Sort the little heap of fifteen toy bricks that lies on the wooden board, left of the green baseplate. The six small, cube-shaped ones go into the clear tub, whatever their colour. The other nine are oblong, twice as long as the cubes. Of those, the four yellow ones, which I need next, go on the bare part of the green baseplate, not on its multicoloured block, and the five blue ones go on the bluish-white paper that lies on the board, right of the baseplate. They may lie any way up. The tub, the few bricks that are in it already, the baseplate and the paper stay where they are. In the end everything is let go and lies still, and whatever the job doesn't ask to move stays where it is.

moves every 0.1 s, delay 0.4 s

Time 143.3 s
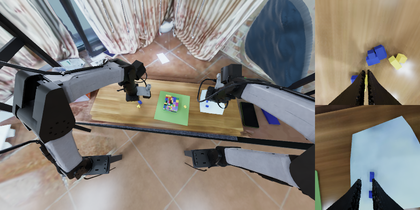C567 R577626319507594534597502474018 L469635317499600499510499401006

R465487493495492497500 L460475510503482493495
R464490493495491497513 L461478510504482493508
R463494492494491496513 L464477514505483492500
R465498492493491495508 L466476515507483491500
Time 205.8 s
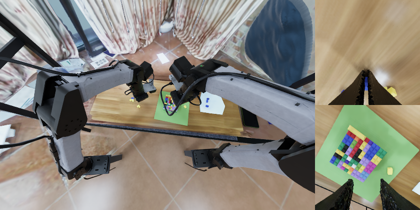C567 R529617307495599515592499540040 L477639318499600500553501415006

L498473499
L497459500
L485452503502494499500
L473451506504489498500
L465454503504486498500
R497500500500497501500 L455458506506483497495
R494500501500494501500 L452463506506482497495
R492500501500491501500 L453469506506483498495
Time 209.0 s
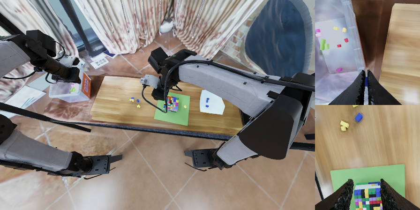C567 R500616314474596507528501596040 L394612333492596526600507505006

R477516495496478500500 L466482523512490498500
R477517495496476500500 L468482523510495498500
R473520497496474500500 L476482520509498499500
R473522496496472500500 L485485514508500499500
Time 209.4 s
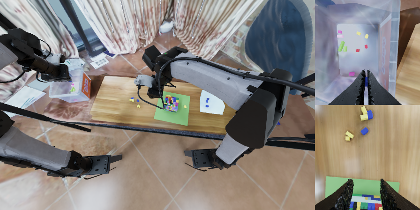C567 R494617316470595504512499599040 L382612335489595529598505521006

R474524494495472500500 L496487509506502499500
R478524493495474499500 L499486509506502499500
R484521491495479499500 L499486509506502499500
R488520490495480498500 L499486509506502499500
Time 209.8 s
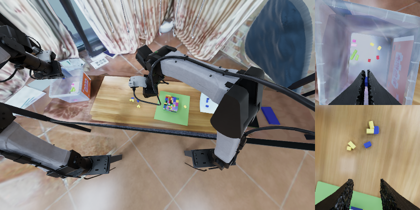C567 R485619318468595499488497599040 L371611339486593533595503531006

R491519489494482498500 L499486509506502499500
R491519491494483499500 L499486509506502499500
R494521489493485498500 L499486509506502499500
R495521488493489497500 L498487509506502499500
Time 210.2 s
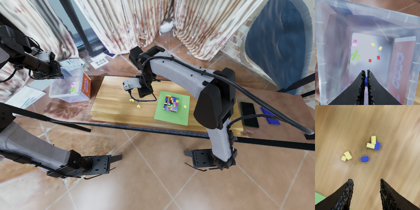C567 R478622320467594494467495594040 L371611339486593533595503531006

R494521489493493497500 L497489507505501500500
R494520488493496497500 L497493504503501501500
R495519489493497497500 L497494503
R498518489493498497500 L497494503
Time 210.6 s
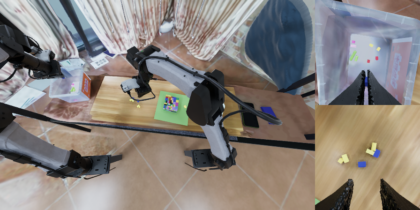C567 R474624320468594490452493588040 L371610340488593535595501531006

R499517490493498497500 L497494503
R500516490493499497500 L497494503
R500516490493499497500 L497494503
R500517490493499497500 L498495503
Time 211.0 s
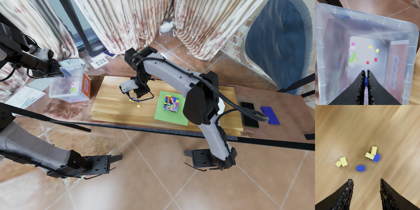C567 R472625320468594489449493586040 L371610341489593536595500530006

R500516490493499497500 L498496502
R500517490493499497500 L498496502
R500516490493499497500 L498496501
R500517490493499497500 L499497501
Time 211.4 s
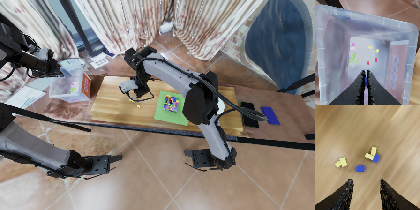C567 R472625320468594488449493586040 L371609341488592536595500530006

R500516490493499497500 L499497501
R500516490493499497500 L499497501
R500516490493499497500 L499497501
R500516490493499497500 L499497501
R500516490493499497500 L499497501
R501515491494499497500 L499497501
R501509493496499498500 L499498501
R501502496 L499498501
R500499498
